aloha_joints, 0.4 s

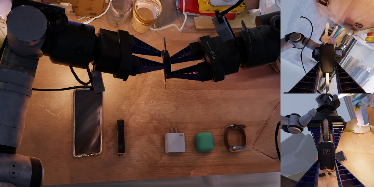R joints -40 -30 18 -66 -112 86 -151, 362 -10 223, -16 97 -19, 87 4 -50, 35. L joints -35 28 -10 -70 110 85 -32, 373 11 242, -12 -97 -23, 87 0 -50, 35. Camera 173 187 871, 19 -19 -96, -4 -98 19
[-0.604, 0.482, -0.177, -1.220, 1.916, 1.490, -0.552, 0.34, -0.703, -0.526, 0.321, -1.146, -1.963, 1.500, -2.637, 0.34]

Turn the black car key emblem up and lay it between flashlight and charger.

[-0.603, 0.483, -0.178, -1.224, 1.918, 1.490, -0.553, 0.59, -0.703, -0.519, 0.311, -1.144, -1.951, 1.507, -2.635, 0.09]
